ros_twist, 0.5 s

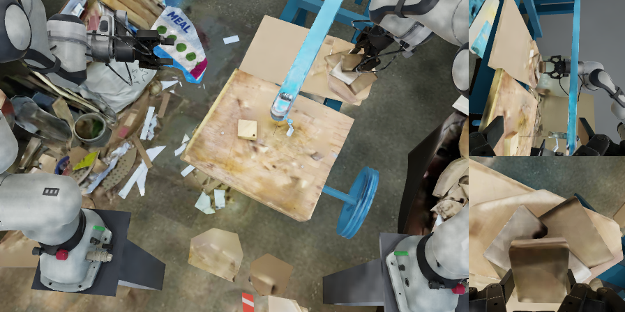R 642 -318 30, -4 34 -94, -99 -11 0, 63. L 531 262 158, 14 -97 -18, 3 -18 98, 88. Camera -157 29 1057, 38 3 -92, 8 -100 1

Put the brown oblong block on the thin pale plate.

right_twist: {linear: {x: -0.001, y: 0.000, z: -0.010}, angular: {x: 0.01, y: 0.00, z: 0.01}}
right_gripper: {position: 0.088}
left_twist: {linear: {x: 0.000, y: 0.000, z: 0.000}, angular: {x: 0.00, y: 0.00, z: 0.00}}
left_gripper: {position: 0.088}
